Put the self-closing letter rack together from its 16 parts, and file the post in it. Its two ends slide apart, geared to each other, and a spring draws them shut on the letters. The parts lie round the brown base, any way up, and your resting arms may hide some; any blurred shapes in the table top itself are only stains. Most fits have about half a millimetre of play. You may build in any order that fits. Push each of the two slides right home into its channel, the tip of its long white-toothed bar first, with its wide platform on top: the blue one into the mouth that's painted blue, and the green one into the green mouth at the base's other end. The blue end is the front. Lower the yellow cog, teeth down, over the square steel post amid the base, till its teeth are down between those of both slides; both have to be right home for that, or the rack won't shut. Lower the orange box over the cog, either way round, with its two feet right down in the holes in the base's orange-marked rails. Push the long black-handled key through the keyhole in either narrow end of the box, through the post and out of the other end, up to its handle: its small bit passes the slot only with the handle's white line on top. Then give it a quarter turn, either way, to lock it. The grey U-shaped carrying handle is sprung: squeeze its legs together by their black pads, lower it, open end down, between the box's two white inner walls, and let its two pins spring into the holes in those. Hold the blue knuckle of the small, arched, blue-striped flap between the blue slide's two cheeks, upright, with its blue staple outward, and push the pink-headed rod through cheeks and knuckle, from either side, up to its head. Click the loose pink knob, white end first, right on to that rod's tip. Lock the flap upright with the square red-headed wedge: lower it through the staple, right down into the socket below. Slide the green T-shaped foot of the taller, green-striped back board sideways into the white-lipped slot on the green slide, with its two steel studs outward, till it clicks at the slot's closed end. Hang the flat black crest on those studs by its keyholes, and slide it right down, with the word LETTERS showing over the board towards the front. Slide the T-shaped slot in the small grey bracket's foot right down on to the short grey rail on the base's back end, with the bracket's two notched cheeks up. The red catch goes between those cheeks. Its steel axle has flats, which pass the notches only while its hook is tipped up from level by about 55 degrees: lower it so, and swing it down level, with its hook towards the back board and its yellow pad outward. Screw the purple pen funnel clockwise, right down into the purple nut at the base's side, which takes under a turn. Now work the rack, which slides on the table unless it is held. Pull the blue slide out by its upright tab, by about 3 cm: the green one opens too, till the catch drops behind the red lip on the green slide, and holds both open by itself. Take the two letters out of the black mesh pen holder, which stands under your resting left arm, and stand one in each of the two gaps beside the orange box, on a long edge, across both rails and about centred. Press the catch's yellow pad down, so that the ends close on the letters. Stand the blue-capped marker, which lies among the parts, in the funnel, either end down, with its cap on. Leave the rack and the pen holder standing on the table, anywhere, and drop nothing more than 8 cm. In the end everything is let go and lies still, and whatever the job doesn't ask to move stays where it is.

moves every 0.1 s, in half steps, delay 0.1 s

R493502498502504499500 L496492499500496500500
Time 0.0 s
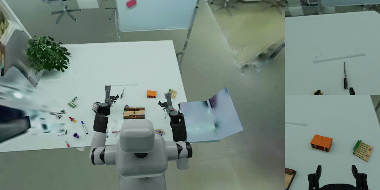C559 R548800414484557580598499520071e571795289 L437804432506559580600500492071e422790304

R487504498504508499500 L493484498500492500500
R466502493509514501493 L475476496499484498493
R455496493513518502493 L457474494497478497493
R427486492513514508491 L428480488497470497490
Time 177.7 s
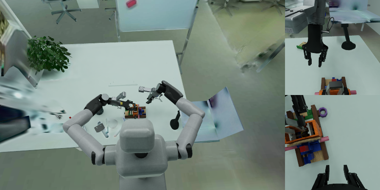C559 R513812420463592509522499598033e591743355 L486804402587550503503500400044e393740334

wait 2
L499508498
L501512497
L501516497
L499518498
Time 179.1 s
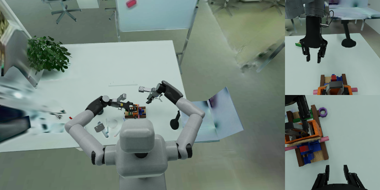C559 R513812420463592509522499598033e591743355 L486810402587549503503500400044e394743335

L500504500
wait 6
L500502500
L500502500
hold
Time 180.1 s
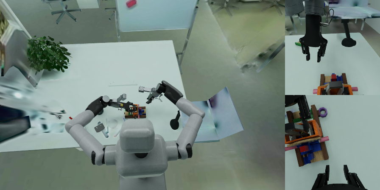C559 R513812420463592509522499598033e591743355 L486811402587550503503500400044e395743335

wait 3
L500500500500500500527
L500500500500500500527
L500500500500500500524
L499500498500500500507
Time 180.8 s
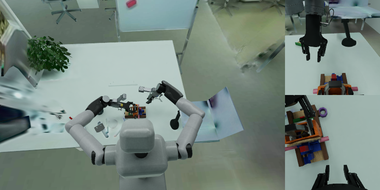C559 R513812420463592509522499598033e591743355 L486811402587550503503500400066e395743335

L500500500
L500500500
L498502501
hold
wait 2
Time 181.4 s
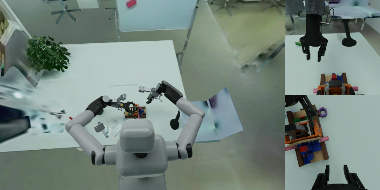C559 R513812420463592509522499598033e591742355 L486811402587550503503500400070e394743335

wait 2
R502500499501496497500 L491494499
R504500501502492495500 L480488499
R513502506505484490500 L468474501502496499500
R522504513509476484500 L463464505504494499500
R538504522513468476500 L471446513509486497486
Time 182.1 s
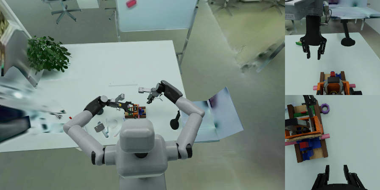C559 R515813421468594509511495599033e590740357 L481808402587550504504501400070e391741332

R551506528513462472500 L478432521513480495486
R561506533513462472500 L489418534517472494476
R564508536514462474500 L496412546521466493484
R569510539515460471500 L507410555526462490475
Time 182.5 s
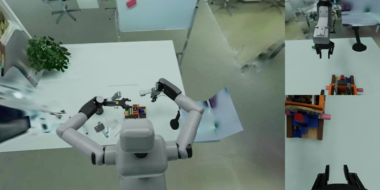C559 R525814426482598511484486598033e588735359 L478795408586546523521510403048e386737325

R573512537514460469500 L514414561529458492482
R576512539514460469500 L520430556527460492481
R579512542514458469500e497472503 L523446551524462491489e505524502
R577514542515458471500e499474503 L523468545521468493494e512532510
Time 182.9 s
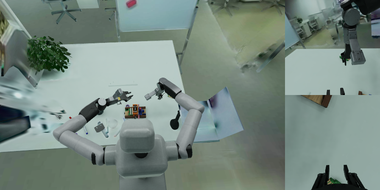C559 R539817434498598519452483586033e587731360 L480780421575533557551527418022e383736322

R580512543516458469500 L524478536519472493500
R574516539514460469500 L519494529515476495500
R572518535513462472500 L520502520513480495500
R562516531513468476500 L513512512509484497500
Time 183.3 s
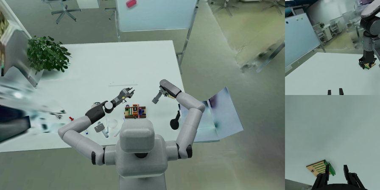C559 R555821444512594533422488561033e587728360 L484776430561519577569535437019e387743325

R556516526511472479500 L511518507505488496500
R544516522508474480500 L503518503503492497500
R536514517507478483500 L503514501504496499500
R524512515506484487500 L498508501
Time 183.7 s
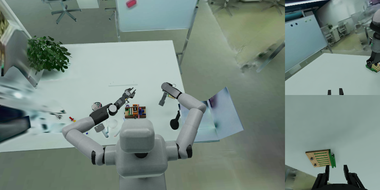C559 R563824449517589543410496544033e588728360 L485778431556515581573536442019e389746327

R516512509505488490500
R512510504502492493500
R507508502501494496500
R505504502
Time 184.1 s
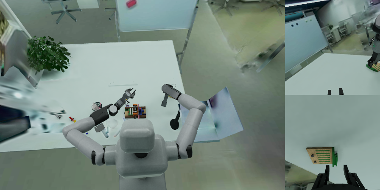C559 R565825451518587546407499538033e588728360 L485779431556515581573536442019e390746327

R504504499
hold
hold
R506516504
R508528510
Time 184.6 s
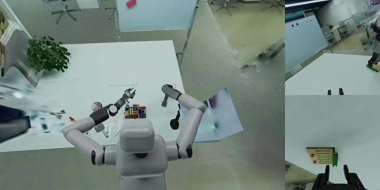C559 R565826451518587547407499537033e587729360 L485779431556515581573536442019e390746327

R507528508
R506524506
R506520506
R506518506
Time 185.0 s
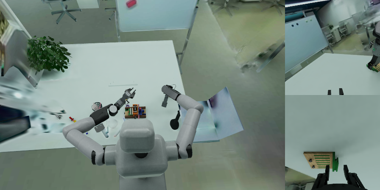C559 R566831453518587546407499538033e585732361 L485779431556515581573536442019e390746327

R504516505
R504514505
R506514506
R506514506
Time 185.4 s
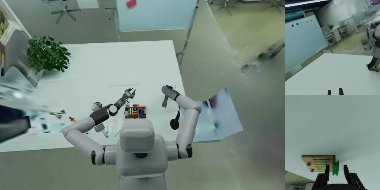C559 R567834454518587546407499538033e583734361 L485779431556515581573536443019e390746327

R505510502
R503504501
hold
R503500501501500497467
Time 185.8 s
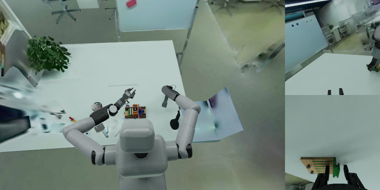C559 R567835455518587546407499538033e582735362 L485779431556515581573536443019e390746327

R502500499501500497467
R501502497499500498479
R499502498498500501486
R499502498500500500486
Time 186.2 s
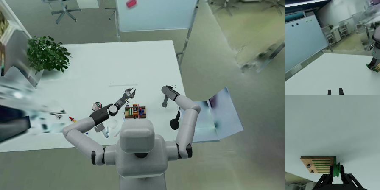C559 R568835455519587546407500538015e582735362 L485779431556515581573536443019e390746327

R499502498500500500486
hold
hold
hold
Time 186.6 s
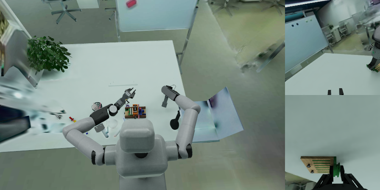C559 R567835455519586547407500538015e582734362 L485779431556515581573536443019e390747328

hold
R501490497 L508502510
R501478497 L513502519
R501462504501502502490 L524504530
R503454508499504504490 L528504537
R496458508497510516490 L523502528
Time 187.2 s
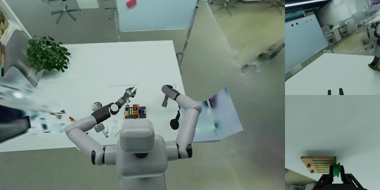C559 R567831454518587545407500538015e583732361 L488780435556515581574536443019e392748330

R492464507494516524490 L516500520
R486460507491522533490 L509500512
R476454511491526539490 L506498506
R472446510490530542490 L505496502
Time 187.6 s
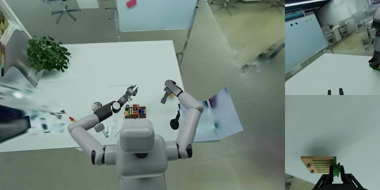C559 R562824453502593536416482551015e585730361 L490781439556515582574536443019e395749333

R467446510486530543490 L504496501
R462444512487530545490 L504496501
R457446511487530545490 L504498501
R453446506485530546490
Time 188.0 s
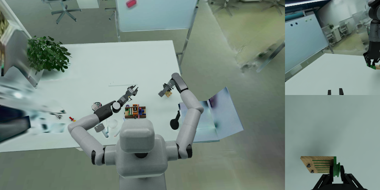C559 R553814453477594526438465570015e585731361 L490780439556515581573536443019e396749333

R453446506485530546490
R453448506487530545490
R453450506486530543490
R455448504484530544490
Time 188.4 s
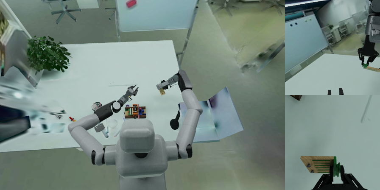C559 R543804453455586523464458583015e584732361 L490780439556515581573536443019e396749334

R455448504485530546490
R454450502483530547490
R451452501483528547490
R451452501485528546490
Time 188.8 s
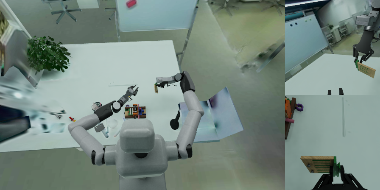C559 R531792454431568526500464593015e588736358 L490780439556515581573536443019e396749334

R451454501484528544490
R452456498484528544490
R452456498483528547490
R458462496484526544490e523546470
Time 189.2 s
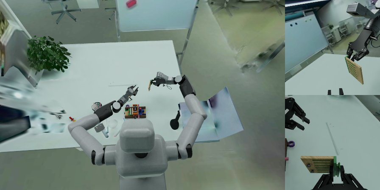C559 R520782454418545536530481593015e593742354 L490780439556515581573536443019e396749334

R461466497485526540490e517548470
R463470497486524539490
R468476494487520535490
R477486496489516527490
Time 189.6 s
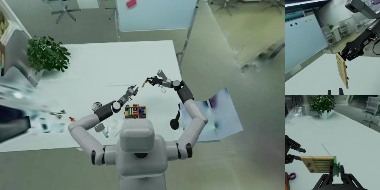C559 R512776454416526547549501587015e596749349 L490780439556515581573536443019e396749334

R482488498492514524490
R487492498494512519490
R491494499495508515490
R496494499495506510490
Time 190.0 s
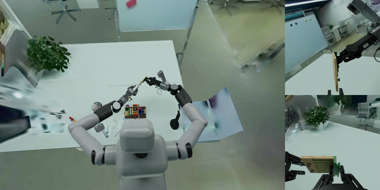C559 R509774454417517553555513583015e597754346 L490780439556515581573536443019e396749334

R498496501498506507490
R497496499
hold
R503494503
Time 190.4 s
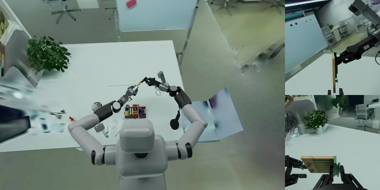C559 R508774454417515554556516581015e597755345 L490780439556515581573536443019e396749334

R505496502
R505496502
R503496503
hold
hold
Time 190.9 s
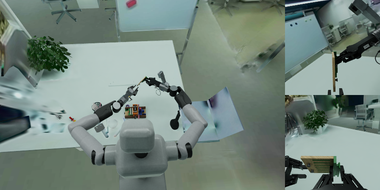C559 R508774454417515555556516581015e597755345 L490780439556515581573536443019e396749334

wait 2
L506502511
L511502519
L511502519
L510502516
L509502512
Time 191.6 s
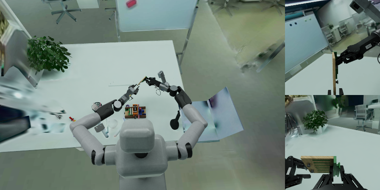C559 R508774454418515555556516581015e597755345 L492781442556516581573536443019e399750336

L509500512
L509500512
L509500512
L505500509
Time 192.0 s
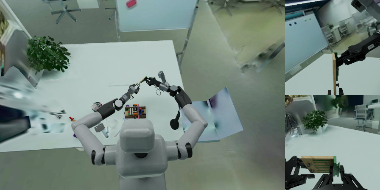C559 R508774454418515555556516581015e597755345 L494781445556516581573536442019e400750338

L501500504
hold
L502500499500500500481
L502500499500500500481
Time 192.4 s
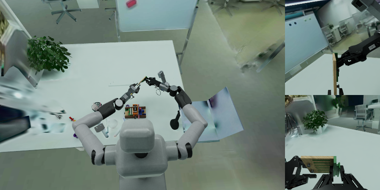C559 R508774454418515555556516581015e597755345 L494781445556515581573536443009e401750338

L500500500500500500491
L500500500500500500495
L500500500500500500495
L500500500500500500495
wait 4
R500500500500500500514
R500500500500500500513
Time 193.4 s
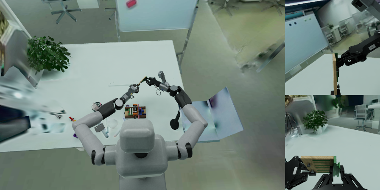C559 R508774454418515555556516581016e597755345 L494781445556515581573536443006e401750338

R500500500500500500511
hold
hold
hold
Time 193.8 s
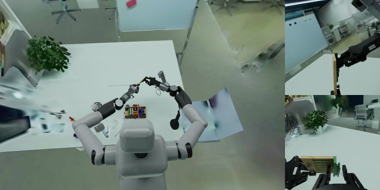C559 R508774454418515555556516581026e598755345 L494781445556515581573536443006e401750338

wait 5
R507500495 L491502499
R514498491 L480504497
R519498487 L453512494
R521498486 L435518490
R519500487 L424522489500508511495
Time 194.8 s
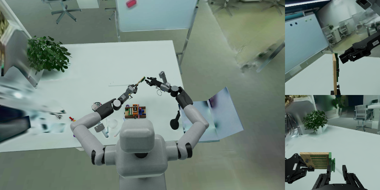C559 R511773453418514555556516581026e599755344 L489782444557515581573536442006e398749336

R519498487 L425522487501518521495
R513500489 L423516492504524528495
R510500492 L428516494504530535495
R504500494 L433514497505534537495
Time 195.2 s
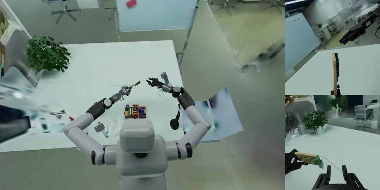C559 R514773451418515555557516581026e602754342 L475787440568526569552549430006e391744331

L435514498505534538495e494478500
L442514498505534538495e501482508
L450512497507534536495
L460510500507536536495
